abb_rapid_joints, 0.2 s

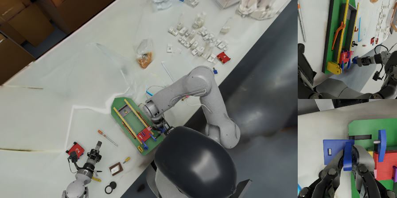R joints 47 -78 -61 -112 -77 -33 -39, 231 -94 113, -45 15 -88, 19 98 7, 10. L joints -69 -25 86 -110 -76 -12 -30, 423 231 233, 40 -73 -55, 11 -55 82, 119. Camera 209 44 1186, 20 -22 -95, -74 -68 0
T_ROB_R: MoveAbsJ [46.6,-77.7,-61.5,-111.8,-77.3,-32.6,-38.7], vmax, fine, tool0;
T_ROB_R: g_MoveTo 10.5;
T_ROB_L: MoveAbsJ [-68.8,-24.8,85.9,-110.5,-75.6,-12.1,-29.5], vmax, fine, tool0;
T_ROB_L: g_MoveTo 119.4;

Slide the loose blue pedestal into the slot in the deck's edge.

T_ROB_R: MoveAbsJ [40.1,-80.2,-62.2,-110.4,-79.7,-33.5,-36.7], vmax, fine, tool0;
T_ROB_R: g_MoveTo 0.0;
T_ROB_L: MoveAbsJ [-66.9,-27.1,83.9,-107.4,-78.8,-10.4,-33.8], vmax, fine, tool0;
T_ROB_L: g_MoveTo 120.3;
